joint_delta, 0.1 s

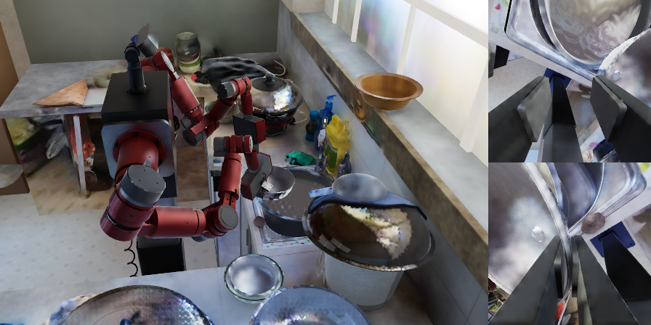R joints 149 -114 27 69 37 -94 -65, 385 -12 138, 21 25 -95, -61 -72 -32, 5. L joints -118 -108 133 -111 -15 131 -88, 384 194 188, 8 -19 -98, 50 -85 20, 39. Camera 153 -1248 1134, 11 82 -56, 99 -14 0

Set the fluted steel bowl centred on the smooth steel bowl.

R498508504517499492504495 L490491498497501515492501
